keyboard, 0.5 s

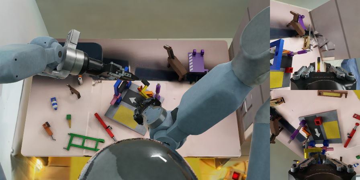R 11 1029 449, -25 77 59, -71 27 -65, 7. L -4 974 509, 84 54 1, 52 -81 -28, 24. Camera 1215, 0 90 43, 100 0 0

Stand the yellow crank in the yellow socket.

R> x7 L> d19 f13 w1 k1 e1 l1
